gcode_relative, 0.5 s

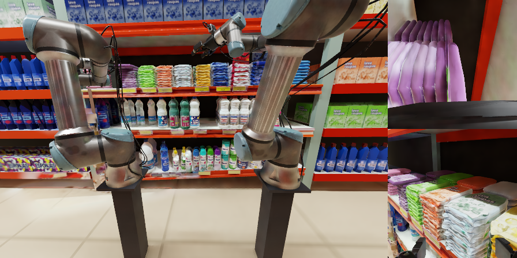R 432 15 187, 63 70 -34, 74 -67 0, 87. L 498 584 154, 83 -56 5, -6 1 100, 15. Camera -564 2 -49, 97 4 -25, 4 -100 -2

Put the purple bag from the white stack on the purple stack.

T1 G91 G1 X0.0 Y0.0 Z0.0 A0.0 B0.0 C0.0 S87.3
T2 G91 G1 X2.2 Y-4.4 Z-1.3 A0.0 B-0.5 C-0.2 S36.4
